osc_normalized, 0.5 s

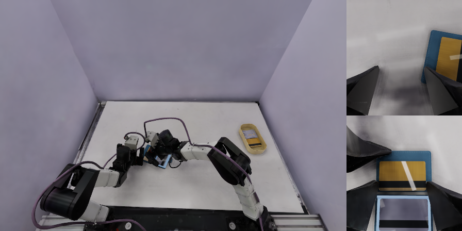R 335 138 25, 29 76 -58, 93 -36 -1, 85. L 334 248 25, 86 -6 -50, -13 -99 -9, 85. Camera -121 20 857, 66 1 -75, 0 -100 -1

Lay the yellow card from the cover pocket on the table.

[0.002, -0.001, -0.001, 0.003, 0.009, -0.008, -0.77, -0.001, 0.001, 0.000, 0.000, 0.000, 0.000, -0.85]
